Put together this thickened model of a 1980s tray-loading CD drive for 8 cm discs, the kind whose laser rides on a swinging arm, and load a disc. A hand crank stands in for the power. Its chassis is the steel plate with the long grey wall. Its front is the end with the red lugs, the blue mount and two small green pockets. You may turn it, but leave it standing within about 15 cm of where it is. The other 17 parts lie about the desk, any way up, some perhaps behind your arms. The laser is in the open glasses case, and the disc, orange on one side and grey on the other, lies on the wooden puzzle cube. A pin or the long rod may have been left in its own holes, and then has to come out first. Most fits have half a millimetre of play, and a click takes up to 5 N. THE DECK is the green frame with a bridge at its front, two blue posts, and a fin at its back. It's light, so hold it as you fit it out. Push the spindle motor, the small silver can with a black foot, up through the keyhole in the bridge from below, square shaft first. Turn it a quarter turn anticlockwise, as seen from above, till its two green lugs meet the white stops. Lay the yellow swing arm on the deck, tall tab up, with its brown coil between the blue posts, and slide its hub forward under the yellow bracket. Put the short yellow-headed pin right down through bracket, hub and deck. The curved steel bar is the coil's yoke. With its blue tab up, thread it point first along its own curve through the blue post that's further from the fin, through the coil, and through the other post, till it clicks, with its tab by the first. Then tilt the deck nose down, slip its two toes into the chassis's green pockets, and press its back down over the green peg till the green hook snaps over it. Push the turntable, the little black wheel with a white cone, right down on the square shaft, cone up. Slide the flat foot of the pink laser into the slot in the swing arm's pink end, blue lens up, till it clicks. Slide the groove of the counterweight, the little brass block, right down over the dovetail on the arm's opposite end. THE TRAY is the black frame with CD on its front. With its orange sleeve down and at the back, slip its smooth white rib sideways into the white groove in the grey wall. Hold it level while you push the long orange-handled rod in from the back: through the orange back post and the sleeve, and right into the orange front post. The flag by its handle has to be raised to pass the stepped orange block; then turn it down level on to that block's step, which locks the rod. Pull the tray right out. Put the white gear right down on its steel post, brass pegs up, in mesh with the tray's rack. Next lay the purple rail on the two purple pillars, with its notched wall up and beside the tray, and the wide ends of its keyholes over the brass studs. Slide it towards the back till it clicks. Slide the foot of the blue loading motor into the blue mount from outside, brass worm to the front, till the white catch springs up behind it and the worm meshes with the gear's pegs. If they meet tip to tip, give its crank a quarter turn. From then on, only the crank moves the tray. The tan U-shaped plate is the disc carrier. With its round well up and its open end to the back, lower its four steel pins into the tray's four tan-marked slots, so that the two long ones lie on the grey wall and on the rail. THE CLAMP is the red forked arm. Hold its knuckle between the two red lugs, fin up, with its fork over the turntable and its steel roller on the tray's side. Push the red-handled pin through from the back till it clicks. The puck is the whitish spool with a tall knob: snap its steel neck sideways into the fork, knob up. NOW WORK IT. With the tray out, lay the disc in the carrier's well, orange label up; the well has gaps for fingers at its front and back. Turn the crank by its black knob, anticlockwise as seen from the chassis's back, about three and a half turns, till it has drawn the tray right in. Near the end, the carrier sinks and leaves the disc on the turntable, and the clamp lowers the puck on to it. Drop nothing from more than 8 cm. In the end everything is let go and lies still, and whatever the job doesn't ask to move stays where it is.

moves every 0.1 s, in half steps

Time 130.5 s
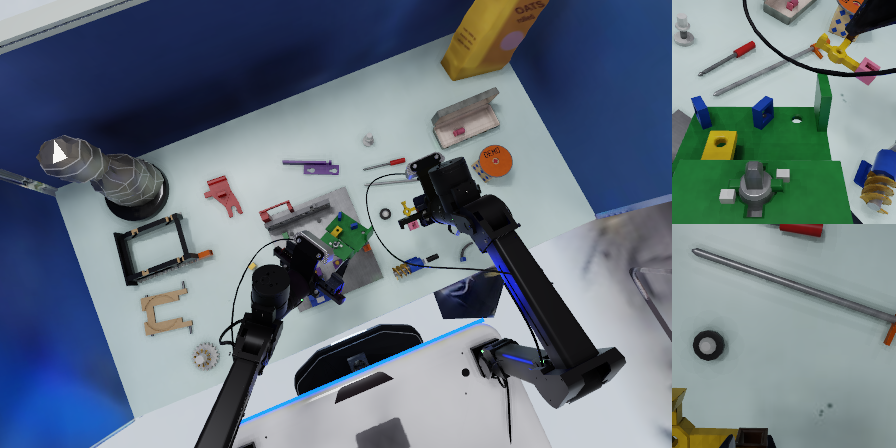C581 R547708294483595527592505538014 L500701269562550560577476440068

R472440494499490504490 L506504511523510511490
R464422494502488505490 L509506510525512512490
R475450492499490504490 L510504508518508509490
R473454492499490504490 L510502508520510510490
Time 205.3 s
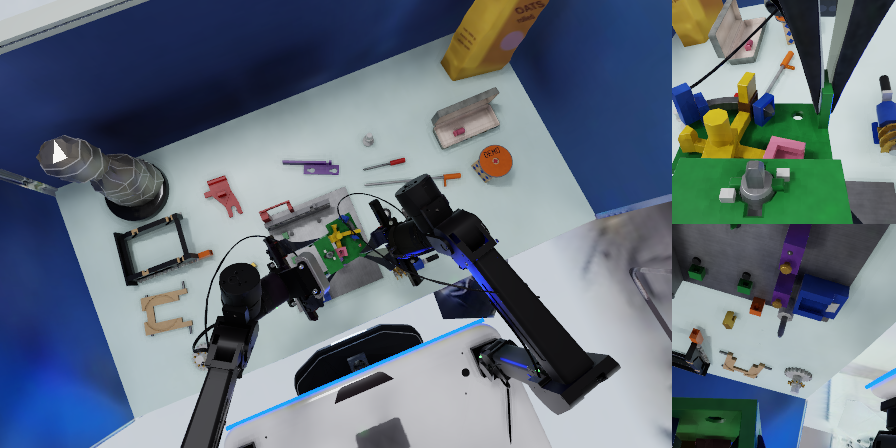C581 R513694267438577485547521414006 L496690266574543552547522415069

R501500503503500499495
hold
hold
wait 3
L500500500500500500514
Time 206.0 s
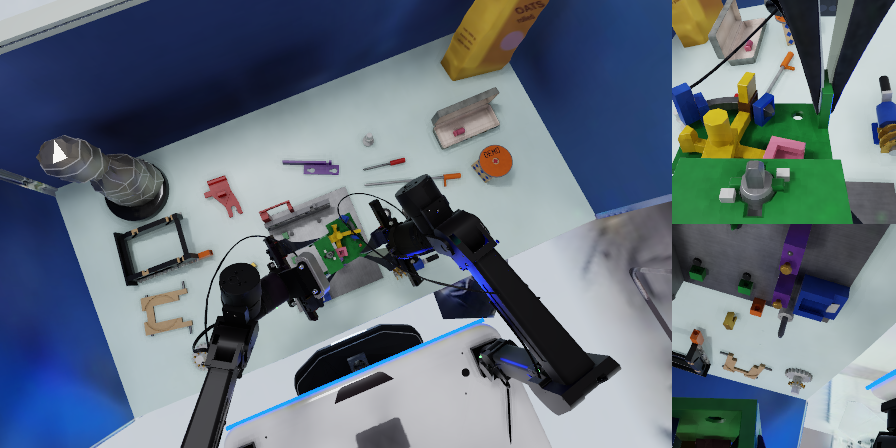C581 R513694267438577485547522414006 L496690266574543552547522415069

L500500500500500500512
L500500500500500500510
R493496495496498505494
R494494493496498505494
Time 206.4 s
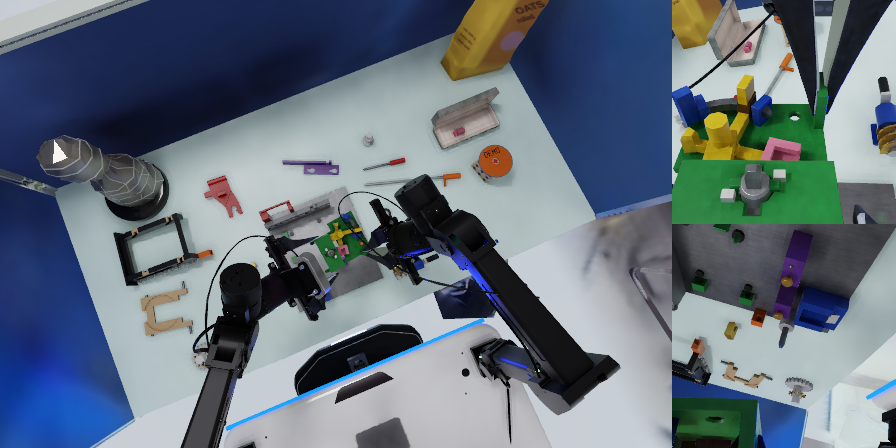C581 R514695267440579487547522414006 L496690265574543551547522414079

R494494493
R495494496 L493498497
R498496499 L486494492
L477488482
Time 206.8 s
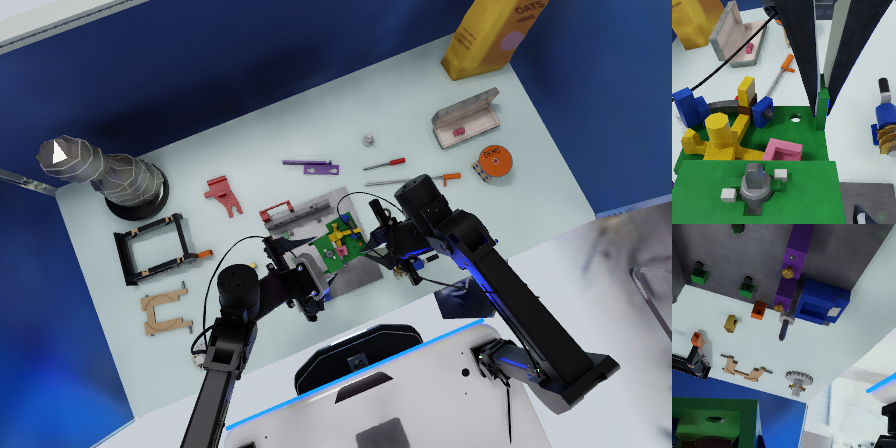C581 R513694267439578486547522415006 L495689265574543552547523415079

L472488478
L475492477
L483498483
L486500486
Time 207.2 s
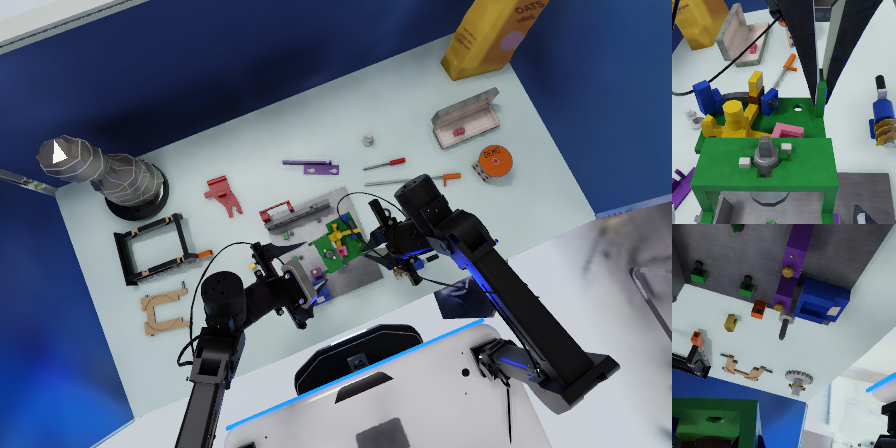C581 R513694267439578486547522415006 L491686262574542552547523415079

L486500486
L486500486
L486500486
L486500486
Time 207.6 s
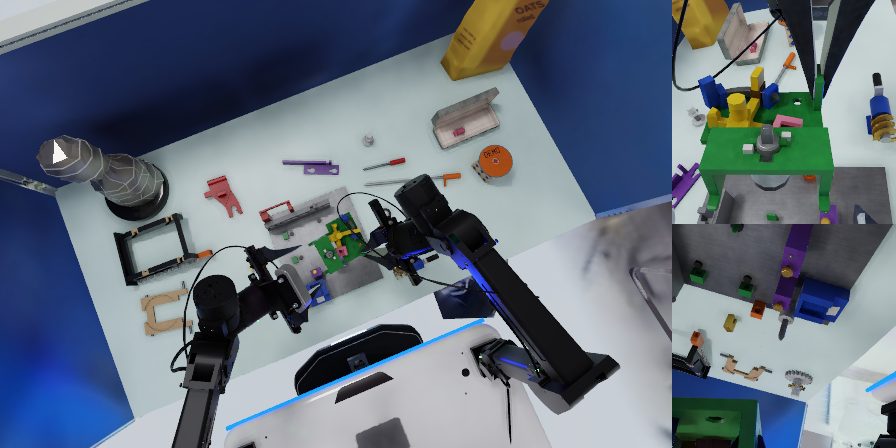C581 R513694267439578486547521415006 L489685260574542552547523415079

L488500487
L491502490
L496504494
L498506495
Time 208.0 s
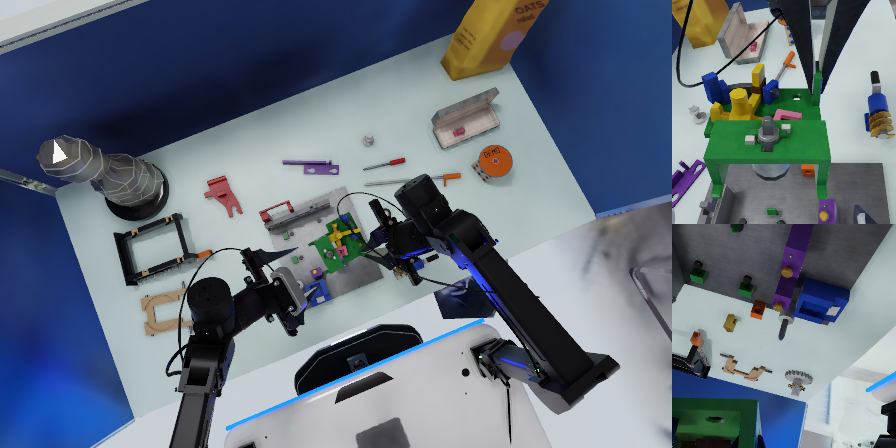C581 R513694267439578486547521414006 L487684260574543552547523415079

L500506496
L500506496
L500506496
L499504497
hold
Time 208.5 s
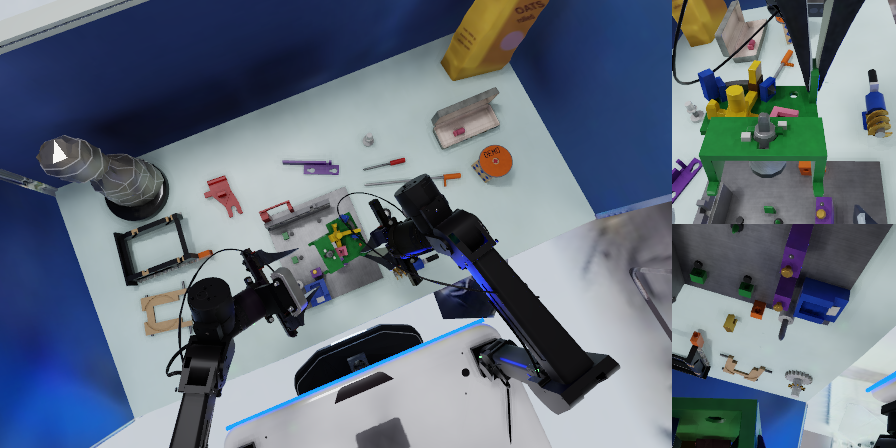C581 R513694267439578486547521414006 L487684259574543552547522414079

hold
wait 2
R488518504499504491495 L489502489496492500500
R477536510498506484494 L479504481491484501500
R467556517499512474494 L468506477487474501500
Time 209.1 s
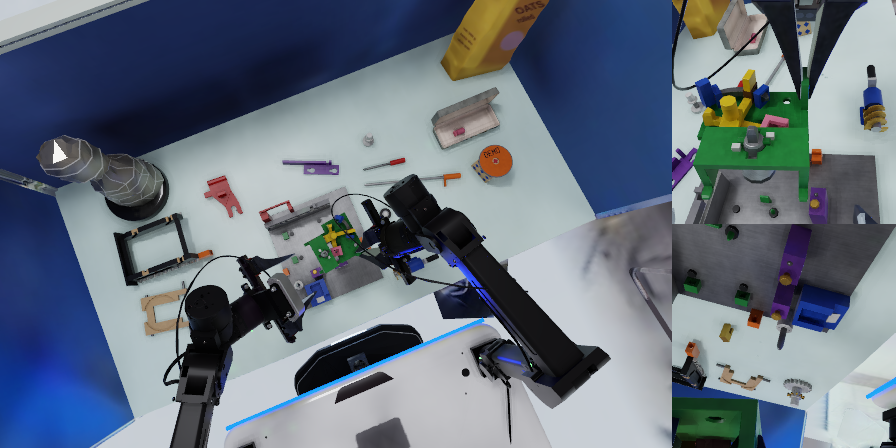C581 R510698268443581485547517414006 L485685256571545554551520416079

R465564525501514470495 L462510477485468500500
R467558524500514472495 L464512477485470500500
R469558524500516472494 L462510477485470500500
R467560524502516468494 L459512473483468500500
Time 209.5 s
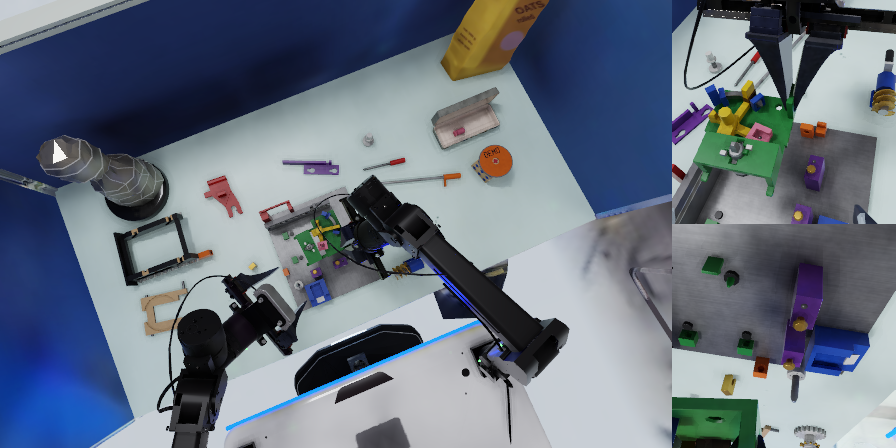C581 R503709271457589487544509411006 L479686251561550561564514425079

R473556520501514470494 L462512477485470500500
R478560517500514472494 L459514473483468500500
R480564518499514474494 L452514468480462501500
R490546515503510482494 L464510477485472500500
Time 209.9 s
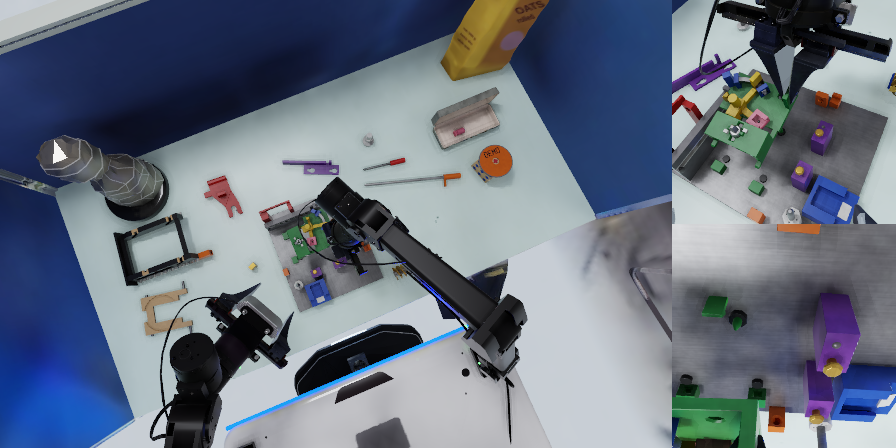C581 R497720274470595488539501408006 L472687245549556567577507437079

R499538508502506488494 L462512477485470500500
R501534509503504493494 L454516469481464499500
R503530508503504493495 L444516461478458500500
R507518505505504493494 L445518459478456502500
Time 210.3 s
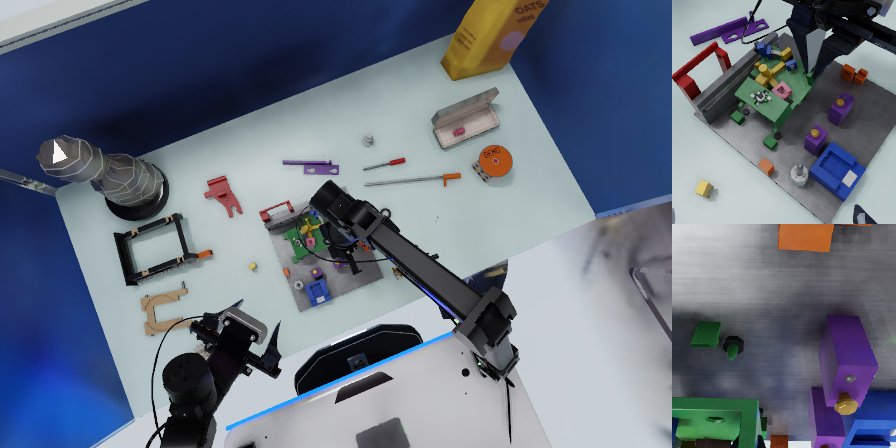C581 R496726274473595488538499408006 L465689238536562570588502453079

R507504505504504495495 L444520457476456501500
R507500505 L442518456476456501500
R507498505 L442518456477456499500
R507500505 L444516457478456500500
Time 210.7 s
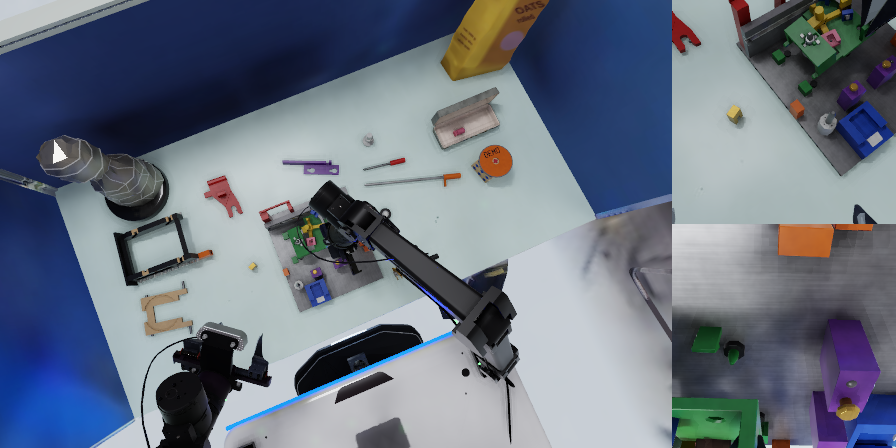C581 R497726274473596489538499407006 L455692230518572567597497477079

R505498504 L443514459478456502500
R504498501 L444512457478456502500
L442512456478454502500
L444512457480456503500
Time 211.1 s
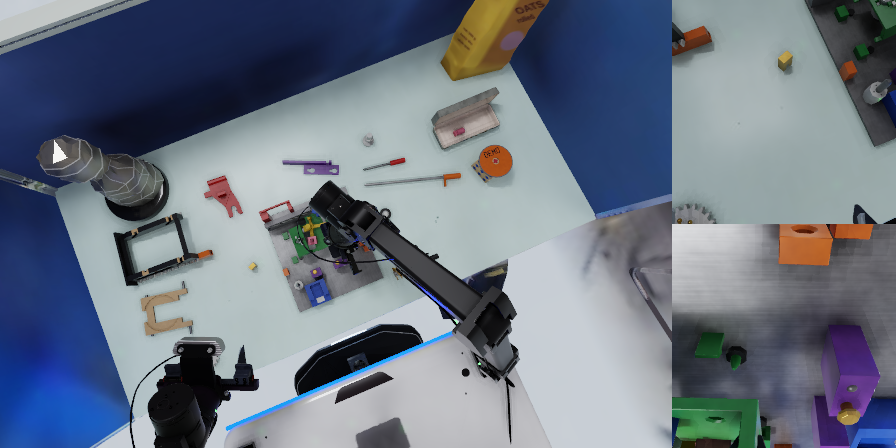C581 R497726275474596490537500407006 L446694222502580559600496503079

L462508472487470501500
L467508474489474502500
L466506476489476502500
L465504475488474504500
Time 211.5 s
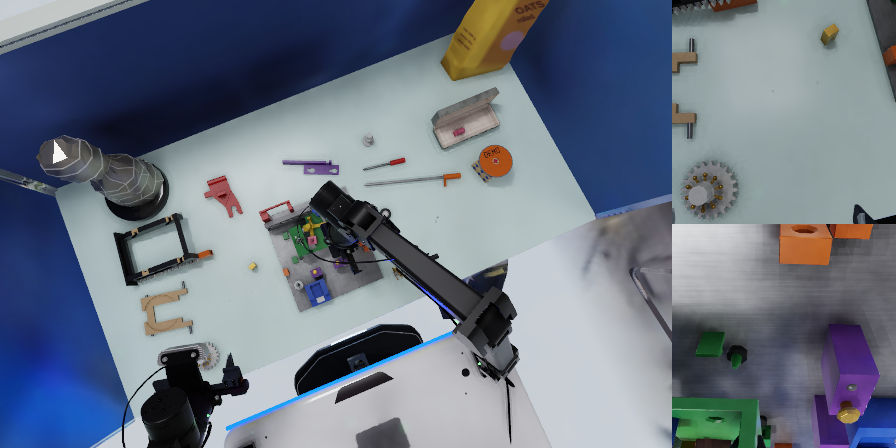C581 R497726275474596490537500407006 L441695217494585553598496518079

L471504480490478503500
L476504484492482503500
L477504487492484503500
L479502488494486504500
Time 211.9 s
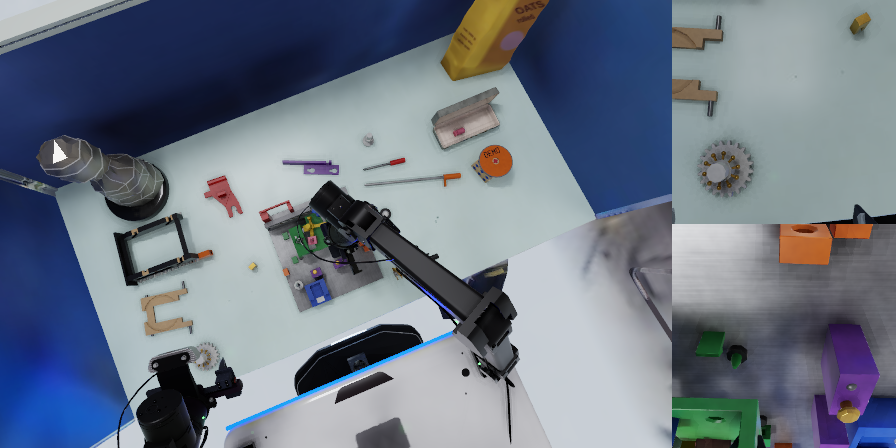C581 R497726275474596490537500407006 L437696214489587548596497527079

L479502488494486504500
L481502488495486502500
L479502488495486502500
L484500492495490502500
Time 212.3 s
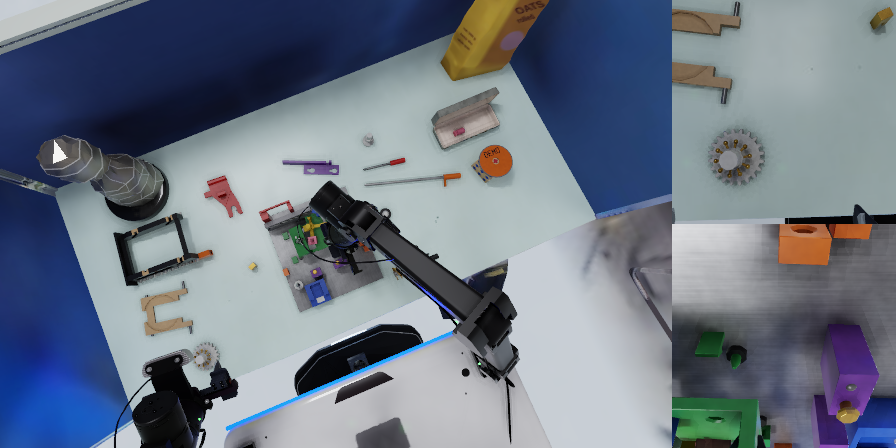C581 R497726275474596490537500407006 L435696212486588545595498533079

L488500498497494503500
L491500501499496504500
L492500499
L492500499
L492500499499496504500
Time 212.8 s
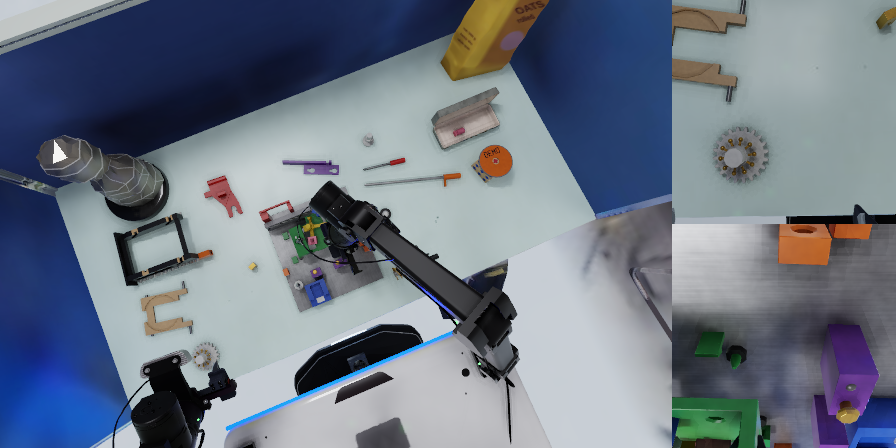C581 R497726275474596490537500407006 L435696212485588545594499534079

L494500500
hold
hold
hold
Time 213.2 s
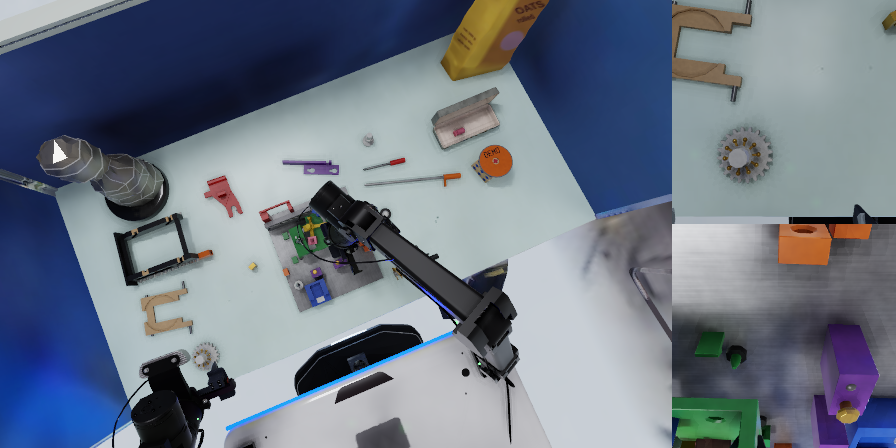C581 R497726275474596490537500407006 L434696212484588544594500535079

hold
R498506499500500504495
R498510499502500507494
R496514500502500507495
R490512503500498506495
